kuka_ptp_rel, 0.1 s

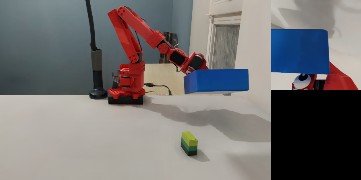R joints -77 -27 70 -10 -60, 64 233 83, 20 83 -53, -92 -4 -40, 3. Camera 574 54 215, -95 -5 -30, -5 100 -1

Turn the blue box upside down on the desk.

PTP_REL {A1 2.80, A2 -0.54, A3 0.47, A4 -0.11, A5 4.70}
GRIP(0.0)
